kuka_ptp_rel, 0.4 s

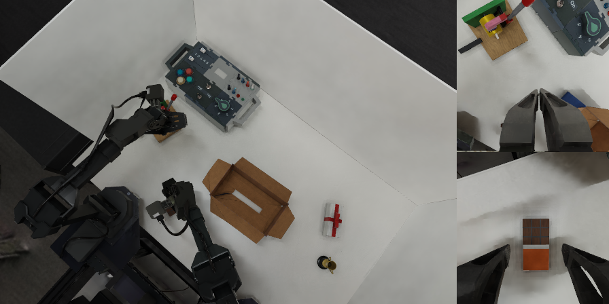R joints 63 38 -1 21 59 -109, 141 151 59, -32 10 -94, 31 95 0, 66. L joints 0 -14 29 -1 60 -45, 331 295 253, 26 0 -97, 68 -71 18, 0. Camera 205 -39 1269, 17 13 -98, 64 -77 1

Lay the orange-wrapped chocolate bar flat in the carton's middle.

R: PTP_REL {A1 0.12, A2 1.04, A3 0.28, A4 0.32, A5 -1.32, A6 -0.47}
R: GRIP(67.2)
L: GRIP(0.4)
